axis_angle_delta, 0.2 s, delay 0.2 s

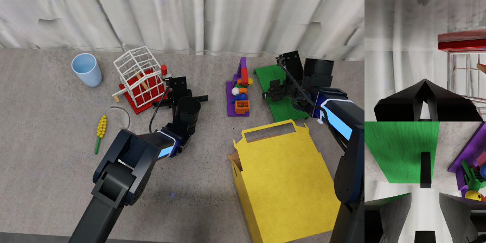R 583 -278 112, 63 16 -76, -25 97 0, 37. L 606 34 65, 94 14 -30, -14 99 1, 0. Camera 138 -3 873, 39 2 -92, 2 -100 -2

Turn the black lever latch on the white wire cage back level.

right position: 0.0 0.0 0.0; gripper: 3.8
left position: 0.5 -0.6 1.8; rotation: -0.50 -0.84 -0.22 0.6
